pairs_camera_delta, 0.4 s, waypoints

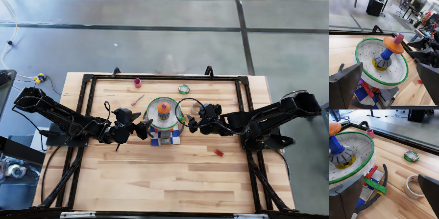R 146 13 946, -53 -39 76, 81 -49 32, 77. L -89 37 874, 72 -39 57, 69 33 -64, 79. Camera 1024, 1 -42 -91

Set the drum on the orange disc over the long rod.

R: position x=+47 y=+2 z=+90 rotation rx=-10.8 ry=+17.5 rz=+17.0 grip=+2 | L: rotation rx=-0.1 ry=+0.0 rz=+0.0 grip=+1
